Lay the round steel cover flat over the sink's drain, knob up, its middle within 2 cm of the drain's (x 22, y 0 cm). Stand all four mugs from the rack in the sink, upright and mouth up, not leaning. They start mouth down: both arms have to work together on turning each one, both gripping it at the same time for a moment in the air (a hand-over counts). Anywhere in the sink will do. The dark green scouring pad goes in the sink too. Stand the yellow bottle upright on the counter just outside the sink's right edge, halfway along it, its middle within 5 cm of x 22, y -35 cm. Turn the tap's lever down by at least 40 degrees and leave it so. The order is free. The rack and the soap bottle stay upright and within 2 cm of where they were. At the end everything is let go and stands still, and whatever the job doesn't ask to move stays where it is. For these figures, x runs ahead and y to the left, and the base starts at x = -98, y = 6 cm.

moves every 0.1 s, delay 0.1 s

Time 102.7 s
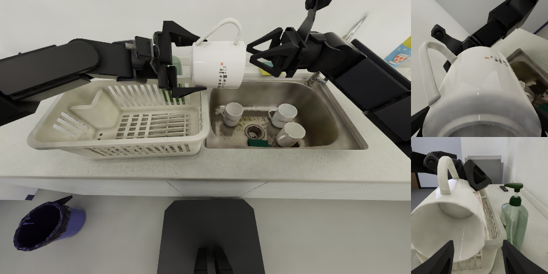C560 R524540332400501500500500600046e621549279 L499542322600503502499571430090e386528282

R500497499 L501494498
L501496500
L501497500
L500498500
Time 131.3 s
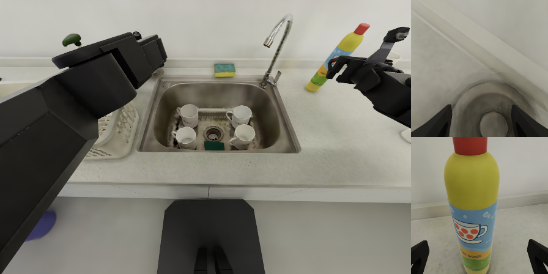C560 R623566364516525596599500483094e644534252 L431597404457574552578501563058e445535309

L514516496498501497479
L514515496498501497479
L514514496498501498489
L514513496498501498500
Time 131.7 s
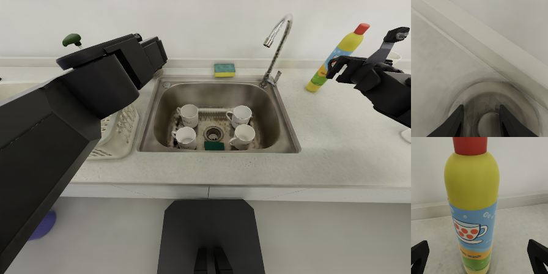C560 R623566364516525596599500483094e644534252 L430598404457574552578501563035e446535309

L514513496498502498500
L513512496498502498500
L508511496499501498465
L506509497499501499465
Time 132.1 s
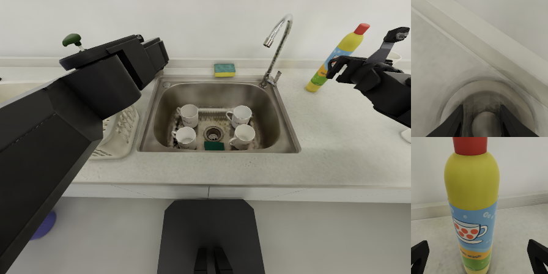C560 R623566364516525596599500483094e644534252 L432600403458575551578501562031e447536309

L503504499499501499473
L502503499499500500473
L501503499500500500473
L502503499
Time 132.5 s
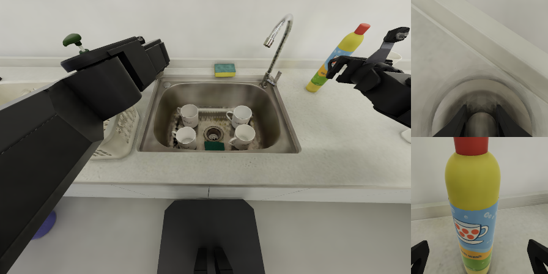C560 R623566364516525596599500483094e644534252 L433601403459575551578500562028e446536309

L501503499
L506483497
L512463495
L521459497503502500490
L520461496506500501490
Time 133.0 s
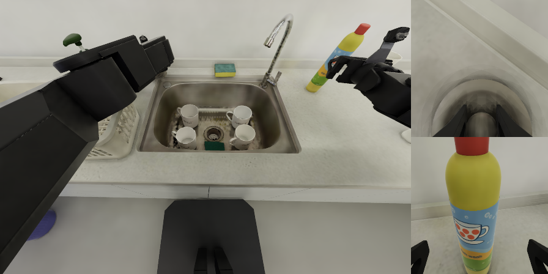C560 R623566364516525596599500483094e644534252 L439598398460579547577501564028e443536309

L527462495507500500490
L519469500506501499490
L517475500506500499490e497502499
L516477494506496500490e501505499
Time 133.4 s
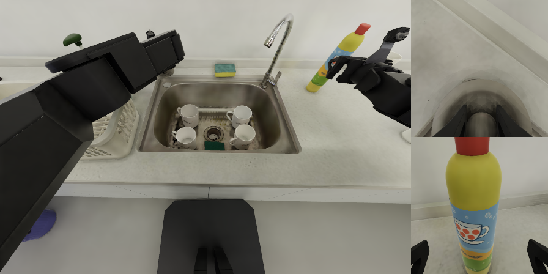C560 R623566364516525596599500483094e644534252 L449591394460578549576499565028e441537308

L532484488505498497490
L529490493503501499490
L532490495500504498490
L530489494498504498490
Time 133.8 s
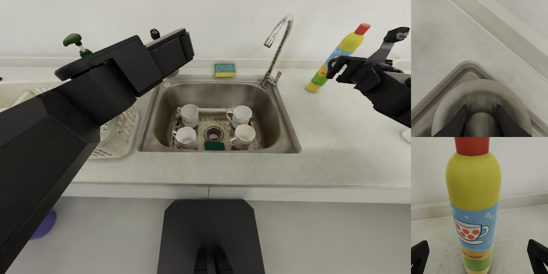C560 R623566364516525596599500483094e644534252 L458590390460578549574496567028e442539308

L533489493497505498490
L523485499500504500490
L524484502500506500490
L526487501496507498490
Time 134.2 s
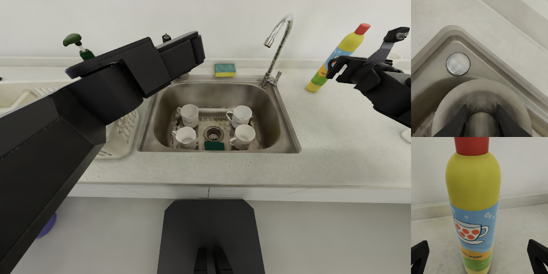C560 R623566364516525596599500483094e644534252 L469593385466583544577498564028e447539309

L533490499495508498490
L522486504499505500490
L517489503498504500490
L517494501495504499490
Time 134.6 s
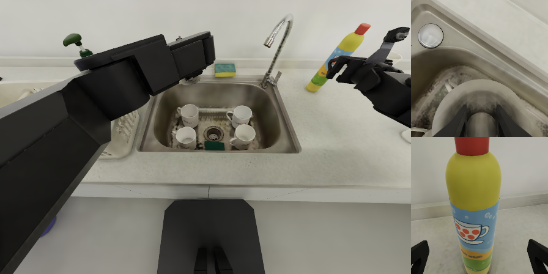C560 R623566364516525596599500483094e644534252 L482595382475589538583500555028e453536310

L523495500495506500490e521492502
L527499497494507499490e521495501
L524505495494507498490
L517508495494505499490
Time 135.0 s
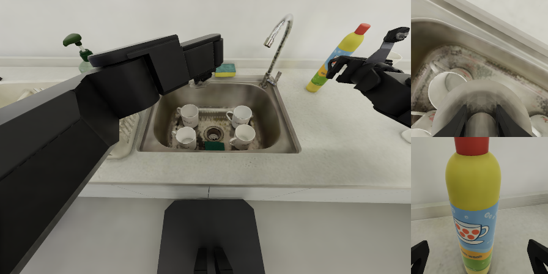C560 R623566364516525596599500483094e644534252 L494598378483594529589502546028e460536310

L513514493498503500490
L513519490501503501490
L516524485501504500490
L513511492502503500490
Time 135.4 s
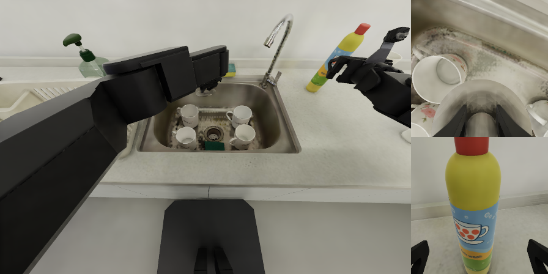C560 R623566364516525596599500483094e644534252 L500608373485596524591504541028e464540309

L513509492502503499490
L511512492503504499490
L511522486502504499490
L506516490
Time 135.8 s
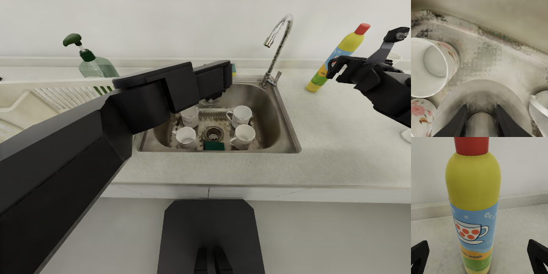C560 R623566364516525596599500483094e644534252 L506616366488596524593503536028e464547307

L505512493502503500490
L507512495504504500490
L508520489503504499490
L505516491
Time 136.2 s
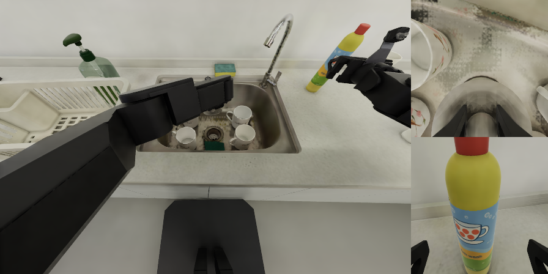C560 R623566364516525596599500483094e644534252 L509626360490597524595502533028e464554304

L505515494503502500490
L505515498505503500490
L507524491502503500490
L503517494
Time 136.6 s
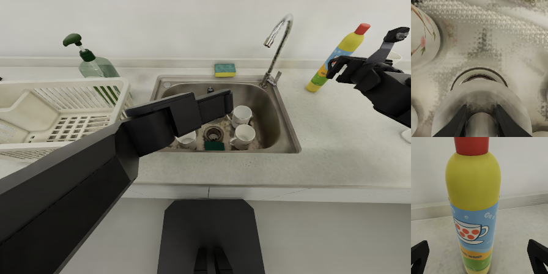C560 R623566364516525596599500483094e644534252 L512636354492597525596500529028e465562301

L499515500e504513492
L495516505504499501490e503514491
L495525496
L495517498
